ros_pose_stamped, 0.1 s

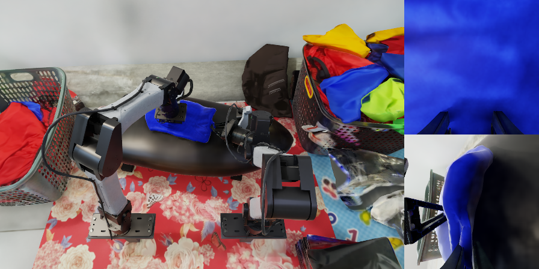R 309 -93 317, 55 78 -30, 11 -42 -90, 9. L 350 55 306, 28 -3 -96, -12 -99 -1, 34. Camera -190 -48 1046, 54 0 -84, 0 -100 0
right_pose: {position: {x: 0.3089, y: -0.0928, z: 0.3169}, orientation: {x: -0.799, y: 0.111, z: -0.271, w: 0.525}}
right_gripper: {position: 0.0086}
left_pose: {position: {x: 0.3501, y: 0.0552, z: 0.3065}, orientation: {x: 0.988, y: -0.060, z: 0.139, w: 0.004}}
left_gripper: {position: 0.0337}

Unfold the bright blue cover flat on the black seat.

right_pose: {position: {x: 0.3099, y: -0.0923, z: 0.3121}, orientation: {x: -0.807, y: 0.112, z: -0.271, w: 0.512}}
right_gripper: {position: 0.0000}
left_gripper: {position: 0.0340}
